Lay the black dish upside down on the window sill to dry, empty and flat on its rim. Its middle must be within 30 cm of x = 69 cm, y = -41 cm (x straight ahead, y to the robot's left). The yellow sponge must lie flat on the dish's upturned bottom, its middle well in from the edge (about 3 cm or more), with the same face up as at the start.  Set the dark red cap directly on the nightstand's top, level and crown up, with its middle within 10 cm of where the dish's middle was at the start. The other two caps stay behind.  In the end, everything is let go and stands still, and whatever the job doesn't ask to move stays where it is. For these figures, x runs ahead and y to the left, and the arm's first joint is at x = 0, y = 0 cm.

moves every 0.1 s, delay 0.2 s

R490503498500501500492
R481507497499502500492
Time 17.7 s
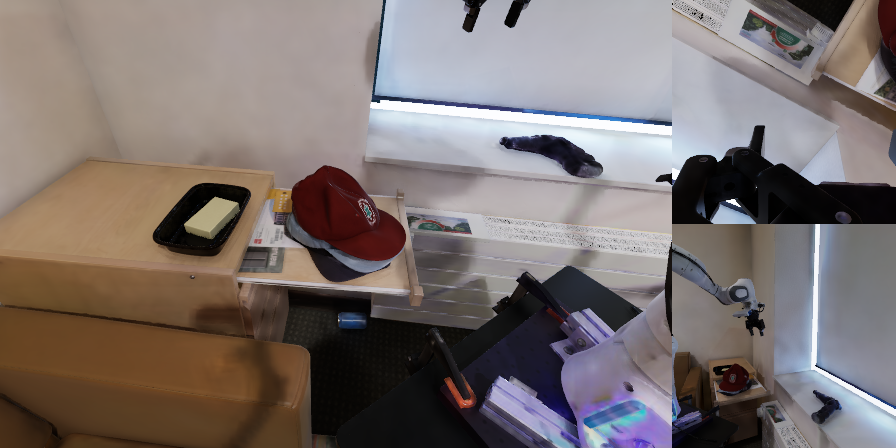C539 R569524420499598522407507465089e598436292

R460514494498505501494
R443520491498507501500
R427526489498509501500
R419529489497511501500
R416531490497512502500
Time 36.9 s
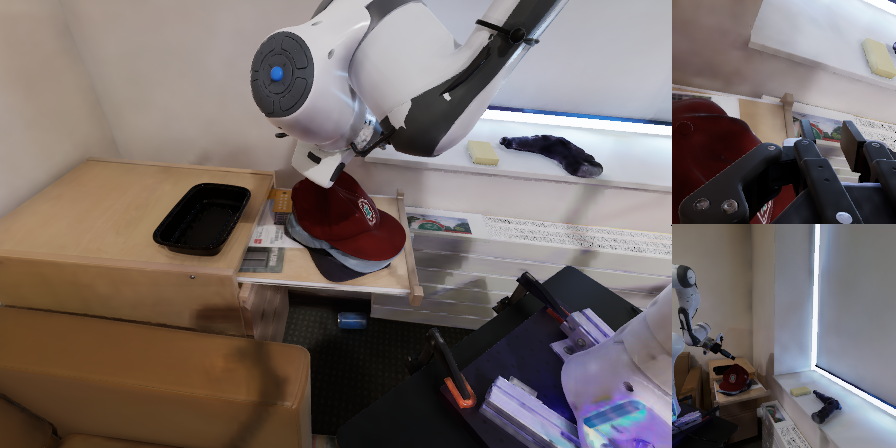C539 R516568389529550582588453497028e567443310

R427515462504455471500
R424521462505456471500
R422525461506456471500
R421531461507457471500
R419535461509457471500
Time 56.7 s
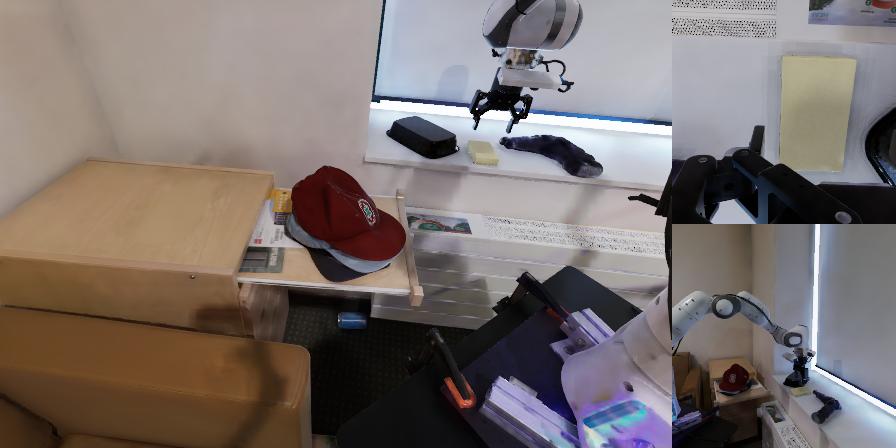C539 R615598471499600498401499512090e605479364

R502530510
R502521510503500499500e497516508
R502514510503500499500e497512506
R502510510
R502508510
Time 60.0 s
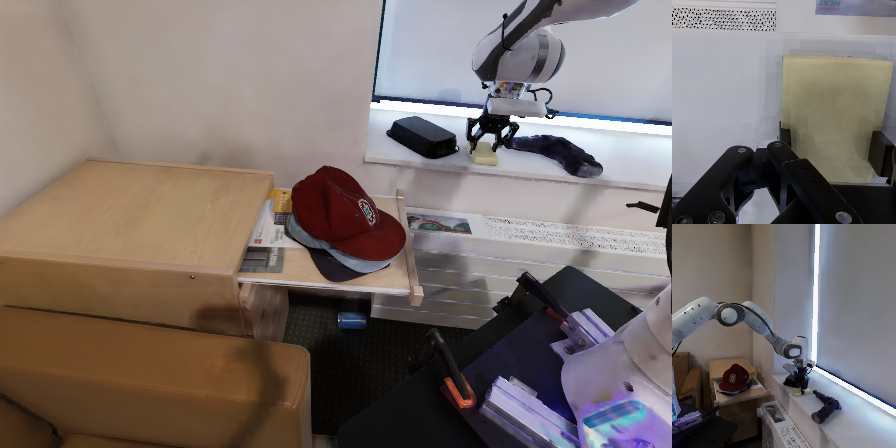C539 R615609473500600500401500512058e605485367

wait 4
R500490500
R500480500
R499462500500499500490
R498446500500498500490
R485440506500487500490
R471440510500477500490
R450453520500470500490
R437467528501467499490
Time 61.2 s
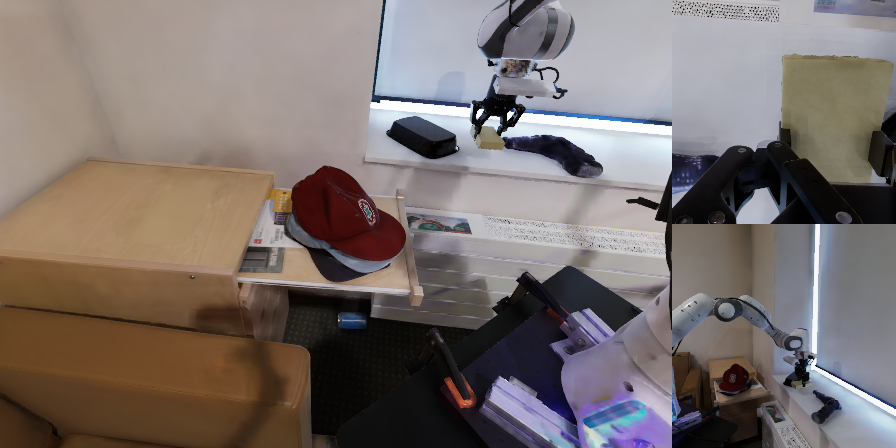C539 R611590476499600500400499499058e603481366

R429485536501465497490
R425498542501465497490
R430518544502468497490
R437534546502472497490
R462544537502481497490
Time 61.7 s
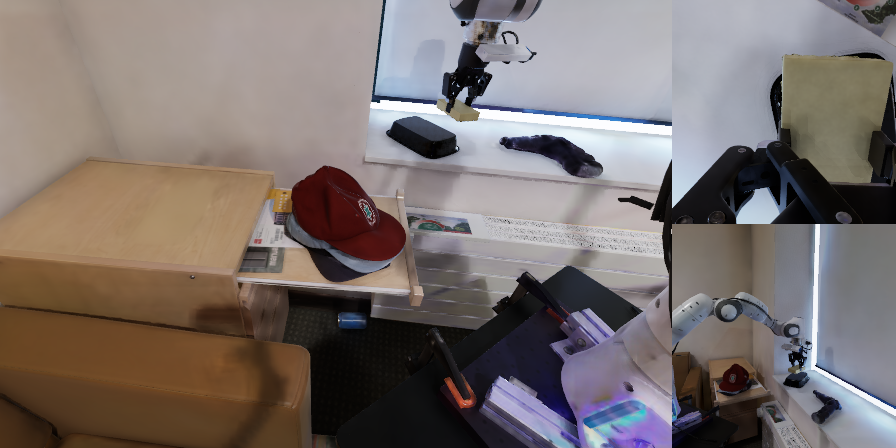C539 R582582486498600500410498457058e596487368

R483547529502489497490
R499540519502495497490
R506529511502498498490
R506516508502499498490
R504506508503500498490
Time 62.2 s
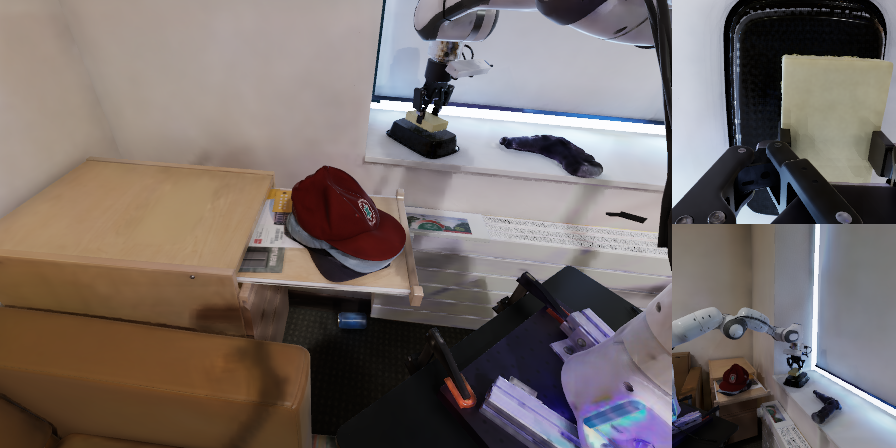C539 R574595491498600499416498446058e590503374

R503502508503500498490
R502502508503500498490
R502503507503500497490
R502504507503500497490
R501504506502500498490
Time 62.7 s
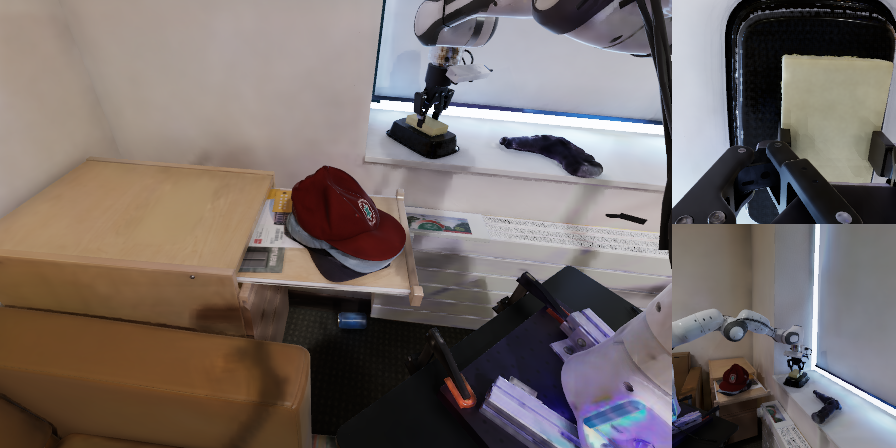C539 R575596492499600500416499446058e590505374

R499504504
R498503503
R499502503
R499501502
hold
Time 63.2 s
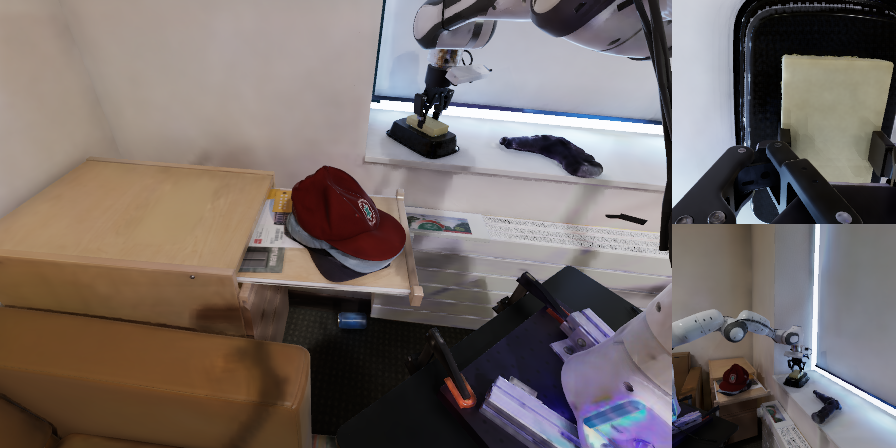C539 R575597493500600501417500445058e590506374

hold
hold
hold
hold
R501500498
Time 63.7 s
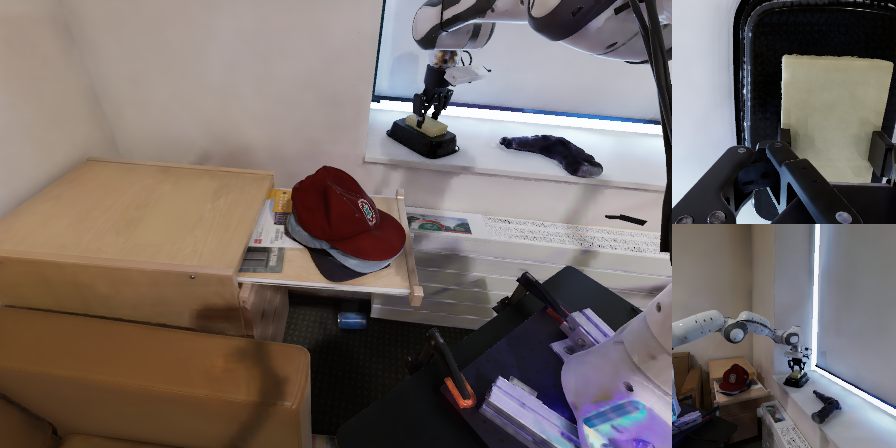C539 R575597493500600502416501446058e590507374

R501500498
R501500498
R501500498
R501500498
R501500498
R501500498
R501500498
R501500498
R501500498500500500525
R501499498500500500525
R501499499500500500525
R501498499500500500515
R501498500500500500505
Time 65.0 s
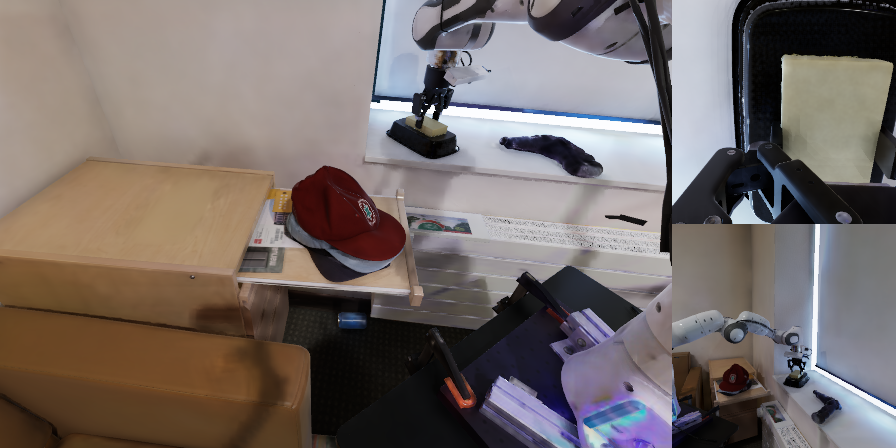C539 R575597493500600501416500446077e590507374

R501498500
R501498500
R501498500
hold
hold
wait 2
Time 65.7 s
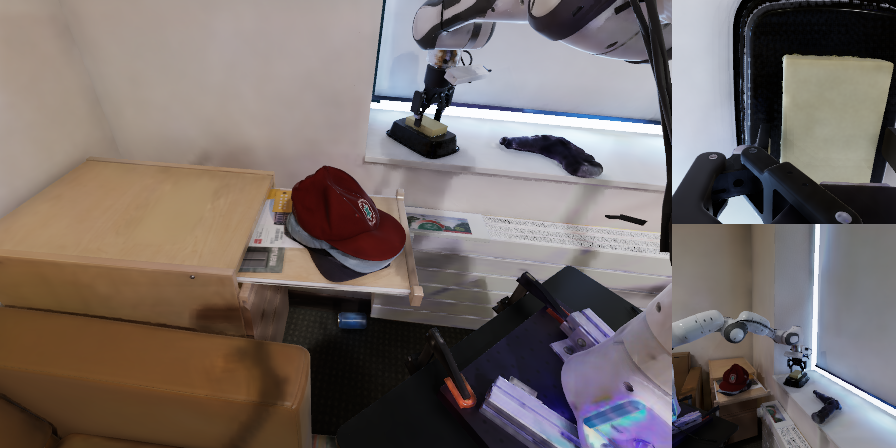C539 R575597493500600502416501446083e590506374

R500491498
R500482497
R499463490500503500500
R498448483500507500500
R492438466499516500474
R485434450499523501474
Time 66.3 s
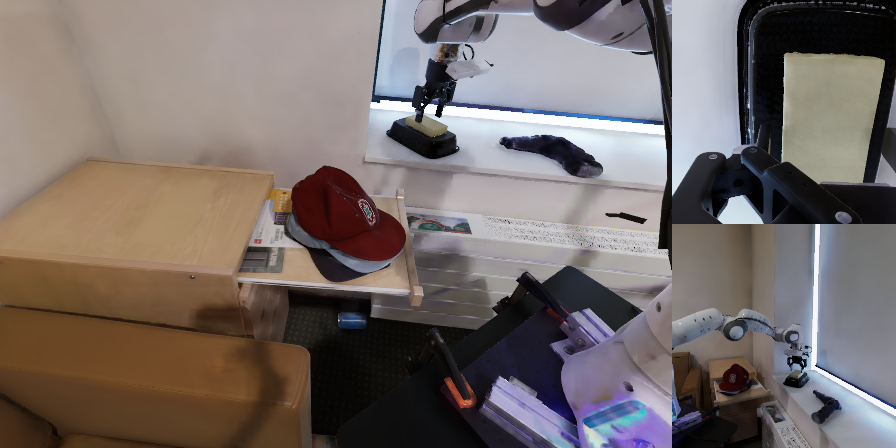C539 R575587492501600502414502449081e590496371

R476440435499528501478
R469448423499530502488
R461462412497530502500
R456475406497529502500
R452484407498528502500
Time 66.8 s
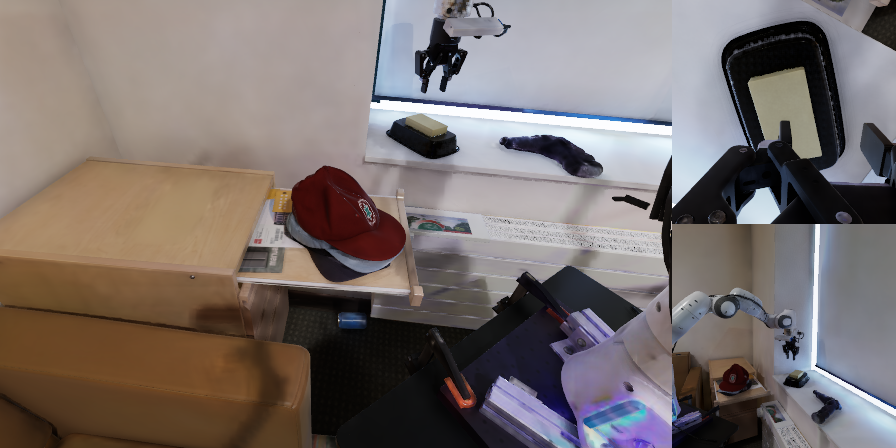C539 R566564474501600502402502481056e589470358

R449483414500527502500
R447482420501527502500
R444482425501526502500
R440485429502525502500
R436488433502525503500
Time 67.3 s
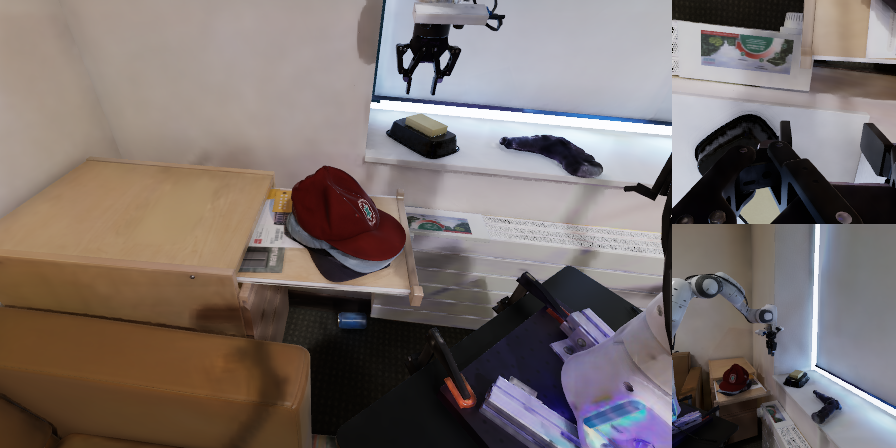C539 R550560446503600499401503511056e584452340

R431491437502524503500
R428493440502523504500
R425496444502520504500
R423498447502517504500
R424500453501511504500
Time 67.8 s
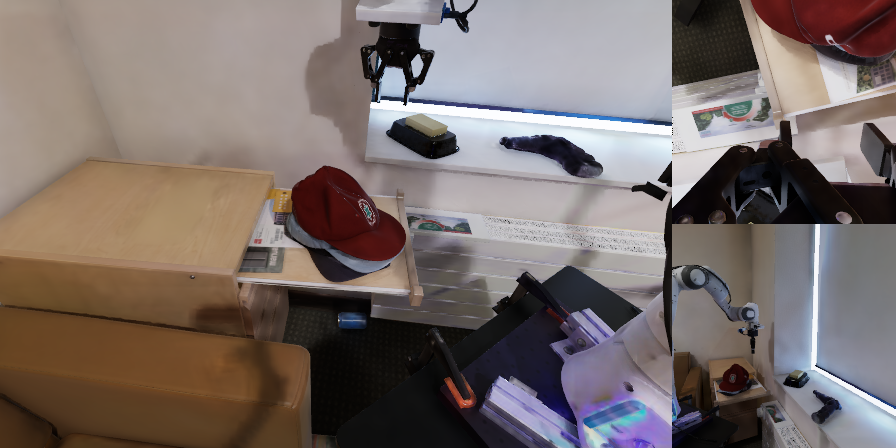C539 R528558421504600499408504540056e580444326

R425501458501507504500
R436500470501504504500
R447499479501502504500
R463498492501501504500
R475498501501501504500
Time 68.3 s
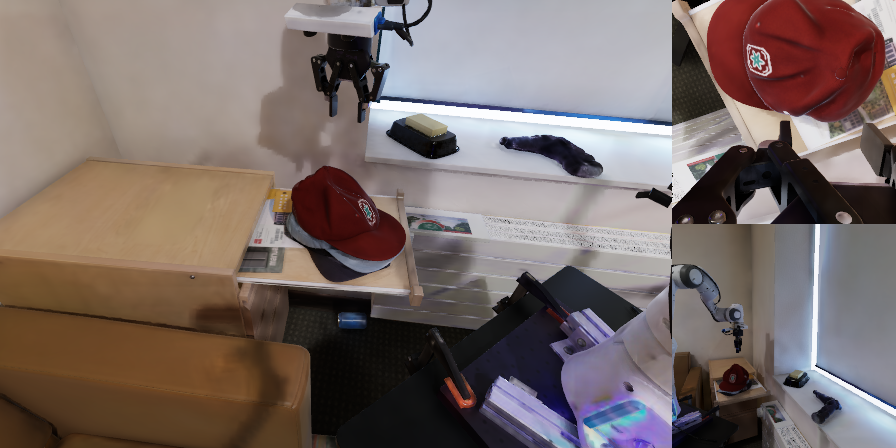C539 R505560402503600499412503548056e576443321

R481498506501501504500
R483498507501500503500
R483498507500500503500
R483497507500500503500
R484498506
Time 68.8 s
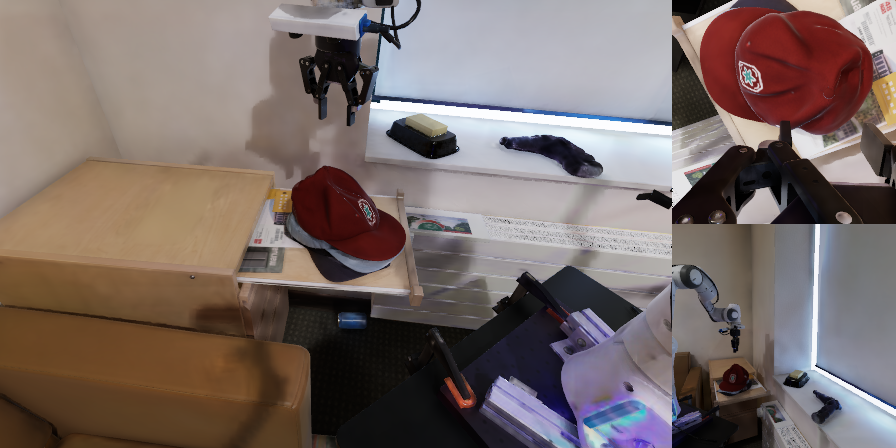C539 R503560401502600500413502549056e575443321

R486498505
R490500503
R493500502
R497500500
hold
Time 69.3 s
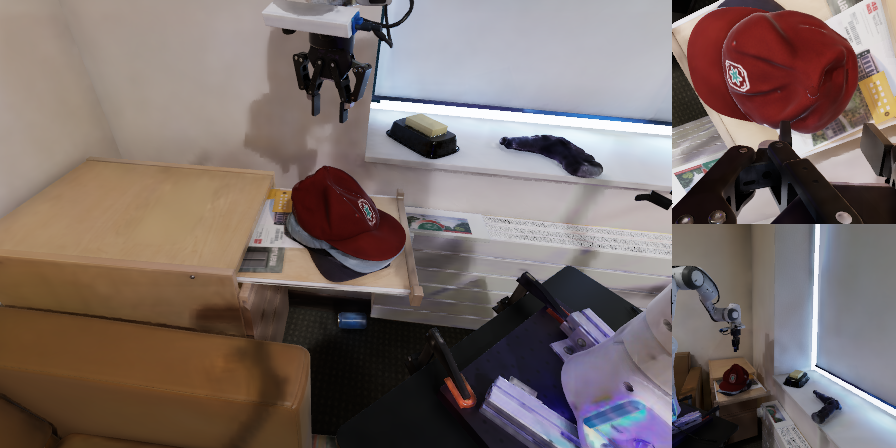C539 R500559403501600500413500548056e574444322

R501499498
R502499497
R502499498
R502499498
R503499498
R503499498
R503499498
R502499499
R502498499
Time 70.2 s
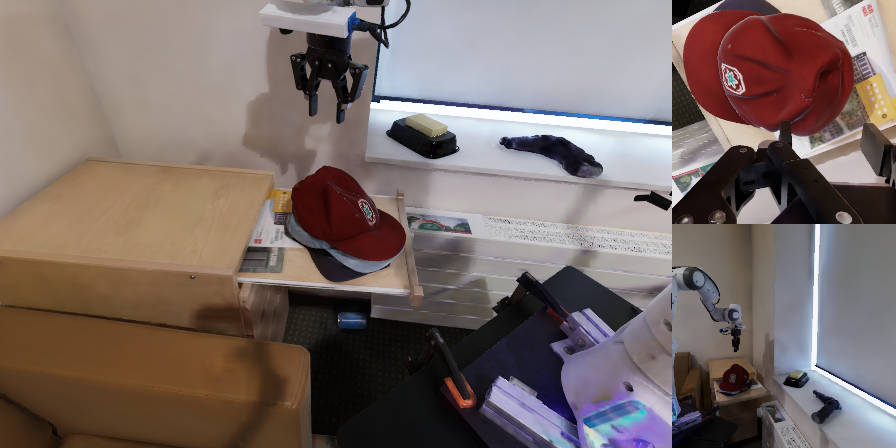C539 R499559403500600499413500549056e574444323

R502498499
R502498499
R501498499
R501499499
hold
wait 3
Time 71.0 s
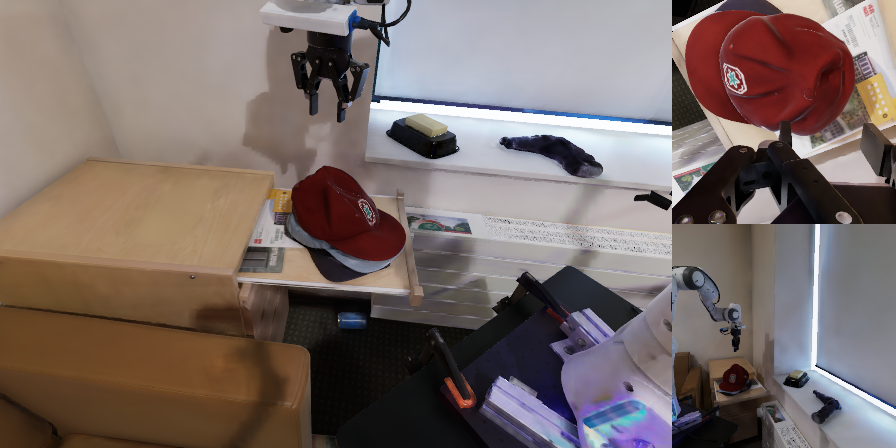C539 R499559403500600499413501549056e574445323

R500510500
R499518500
R496537502
R492554505501501501500
R491565508
R492569510
R494560510503501499500
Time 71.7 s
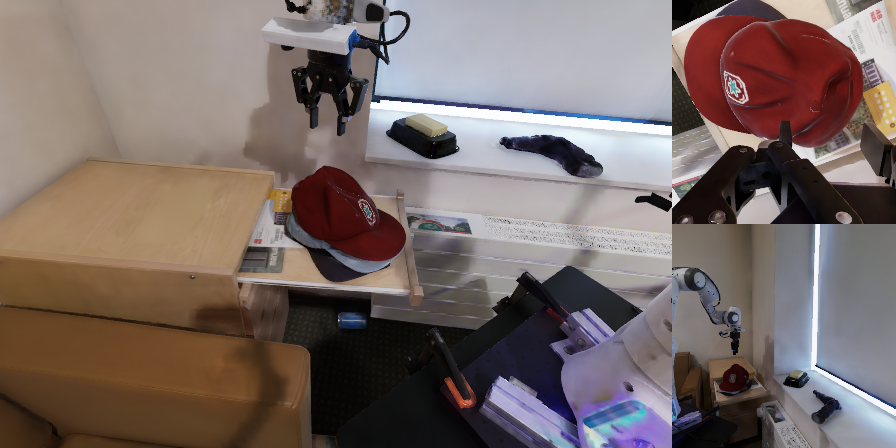C539 R499569401500600498413501549056e572446326

R496549510503501499500
R497535508503501500500
R499525506503501500500
R499516507504501500500
R499510507504501499500
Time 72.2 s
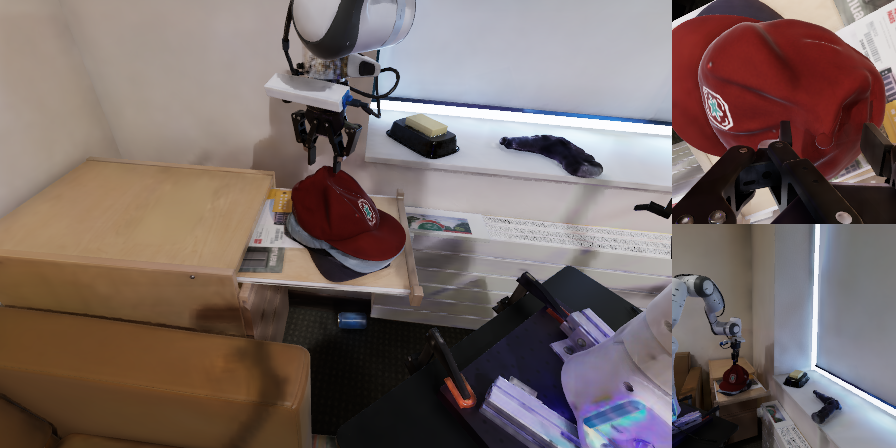C539 R499586401499600496413501549056e568452334

R498507507504501499500
R498506507504501499500
R498506508503501499500
R499506508503501499500
R499506506
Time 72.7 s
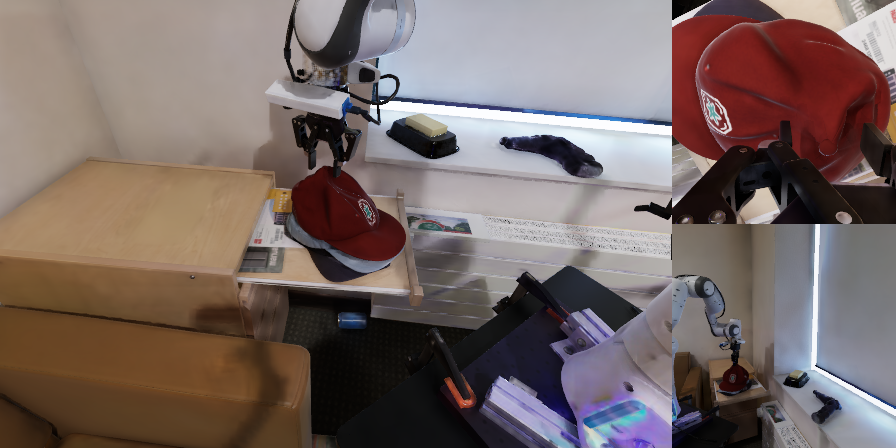C539 R499587401500600498413501549056e568452334

R498506505
R498504503
R498501502
R498499502
R498498502
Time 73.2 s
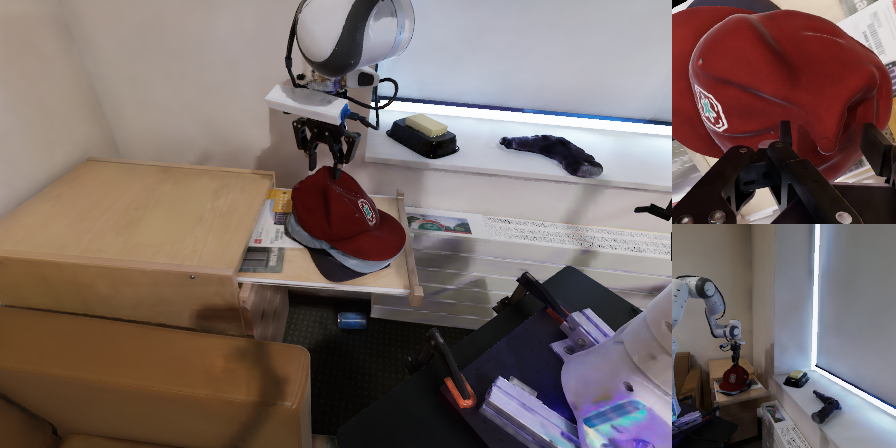C539 R499589402501600500413501550056e567453335

R499499501
hold
hold
hold
hold
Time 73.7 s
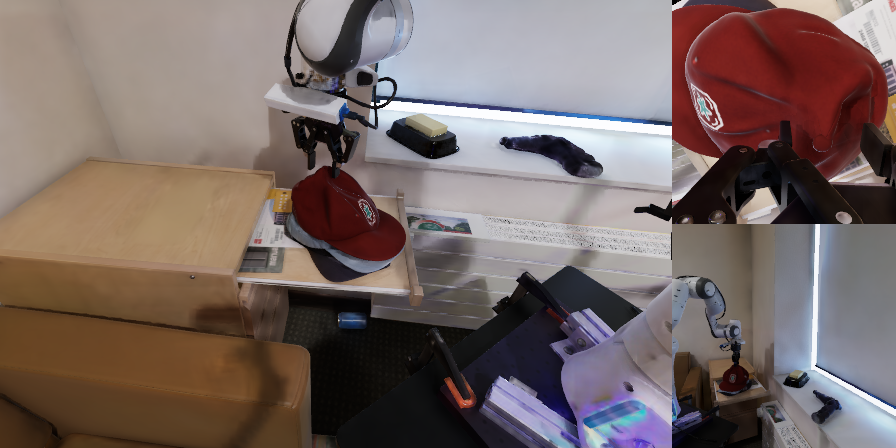C539 R498589403500600500413500550056e567453335

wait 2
R500499500500499500460
R500499500500499500460
R501499499500499500460
R501499499500500500460
R501499499500500500470
R501499499500500500477
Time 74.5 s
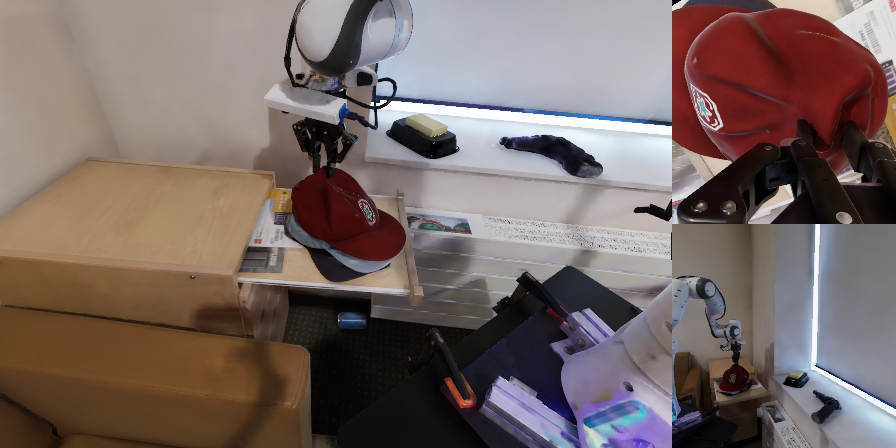C539 R498588403500600500413500550023e567453335

R501500499500500500479
R501500499500500500480
R501500499500500500480
R501500499500500500480
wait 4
R501491499
R502483498
R502466498
R501449498
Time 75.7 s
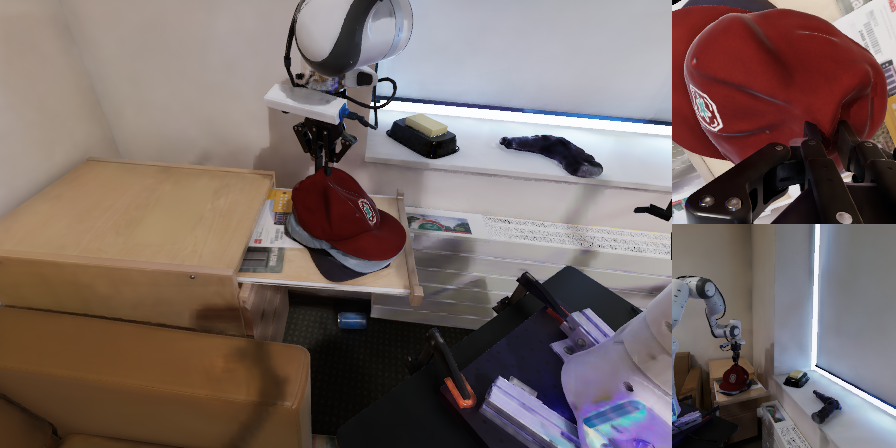C539 R498587403501600500413501550020e568452333

R500432497
R498421496
R490426495499489502490
R484435494498479502490
R470454491497468502490
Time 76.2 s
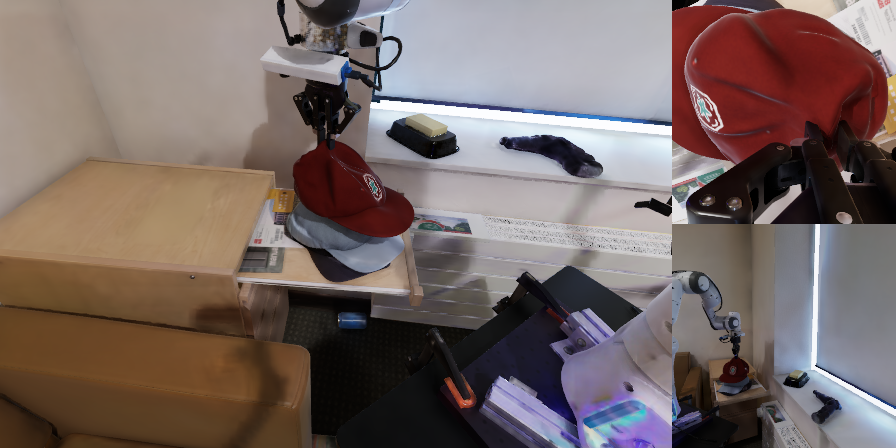C539 R498565403503600502411501546019e571447326

R459469489497461503490
R446482488496456503490
R438490487496454502490
R429497488497452502490
R423502490497452501490
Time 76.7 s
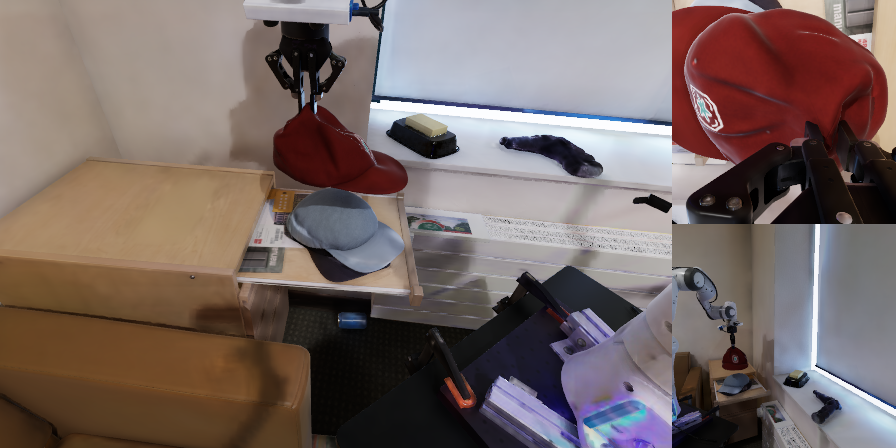C539 R486554398502600502400502504019e570446323

R417508490498451501490
R414511491498452501490
R412517492498452501490
R412521493497452501490
R413529494497454501490
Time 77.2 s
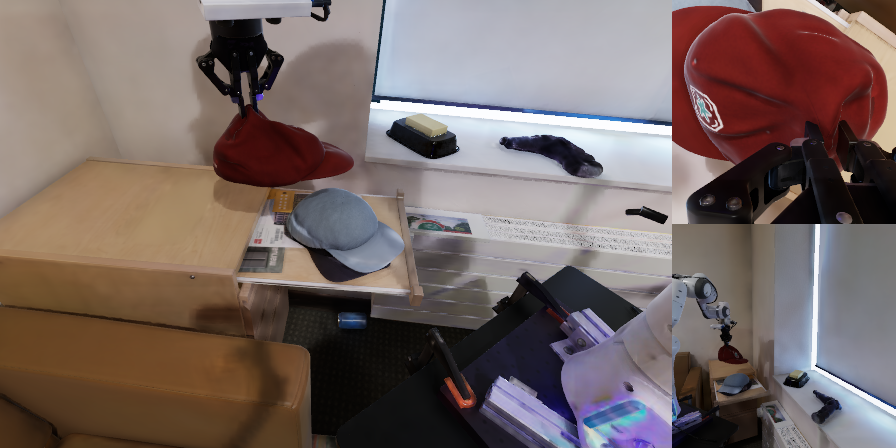C539 R456556389502600502420503441019e557457332

R414535495497456501490e439574524
R420548498497464501490
R425559501498471501490
R442566506498482502490
R456568509499490502490
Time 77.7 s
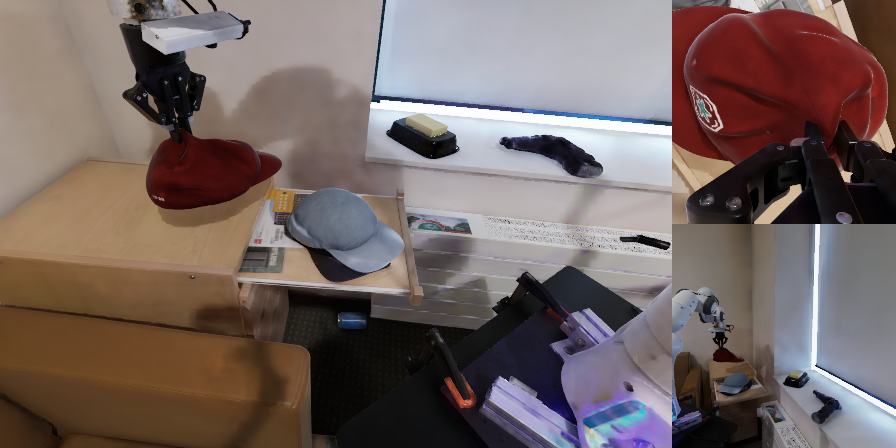C539 R430570383502600501456502410019e541477338

R473559512499495502490
R483547513500498502490
R489531512500499503490
R492520509501499503490
R493510508501499503490
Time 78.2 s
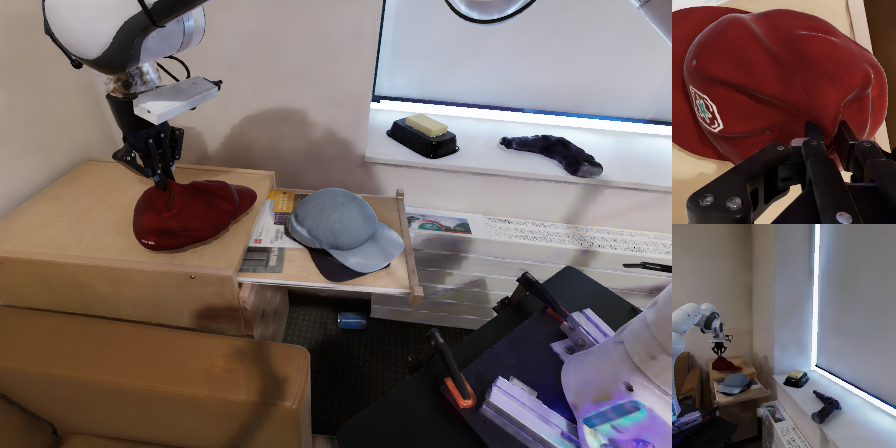C539 R424590383503600499461500408019e531493340

R493504507501498503490
R493503507501498503490
R493503507501498503490
R493503507501499503490
R493503507501499503490
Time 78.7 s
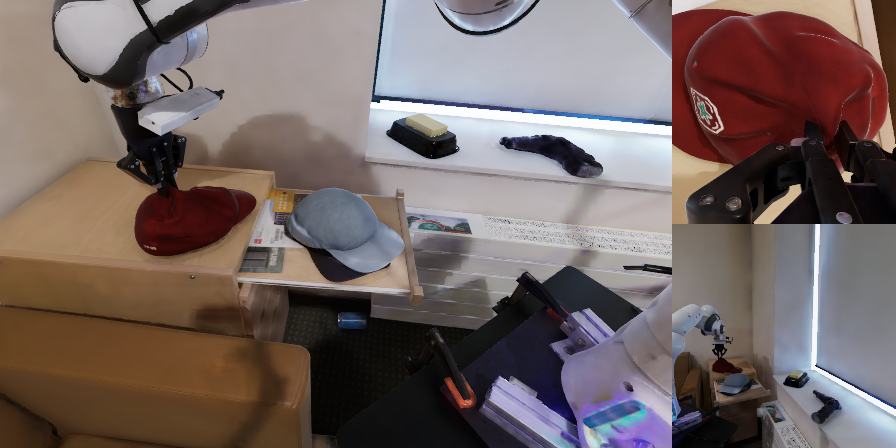C539 R424592383503600499461500408019e531495340

R495503506
R496502504
R497501502
R498501501
hold
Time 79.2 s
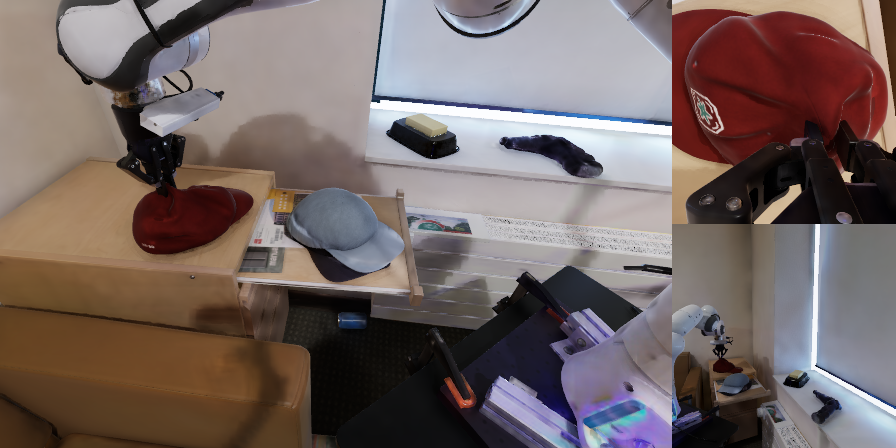C539 R423592385500600500462500407019e531495340

hold
hold
hold
hold
R500501499500500500537
R501501499500500500537
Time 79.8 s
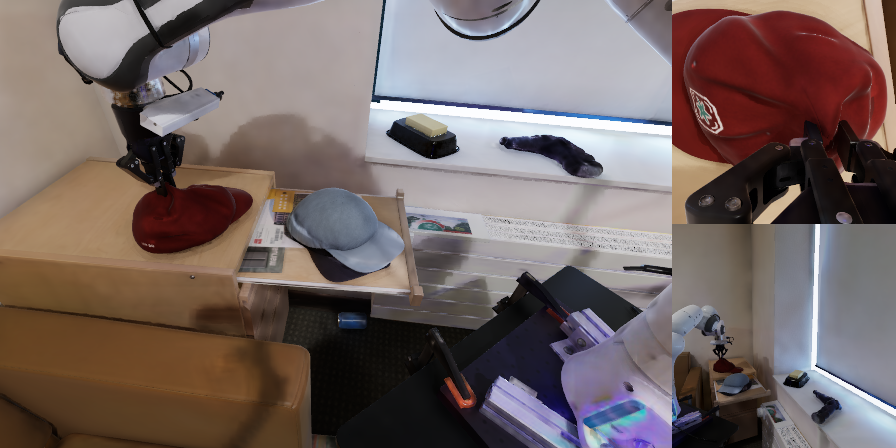C539 R422592385500600500462500408020e531496340

R501501499500500500536
R501500499500500500527
R501499500500500500517
R501498500500500500507
R501498500
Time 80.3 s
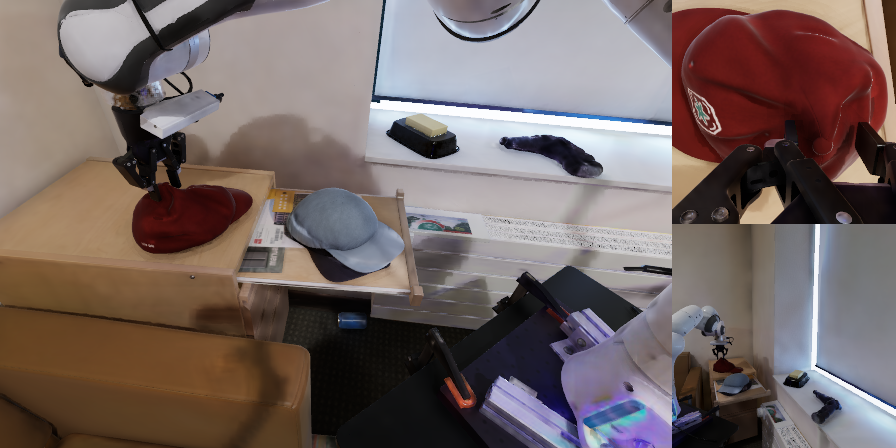C539 R422593385500600500462500407057e531496340

R501498500
R501498500
R502498500
R502498500
R502498500
R502498500
R502488500
R503478499
R509459496500500499533
R515443492499500499533
R527432485498500498530
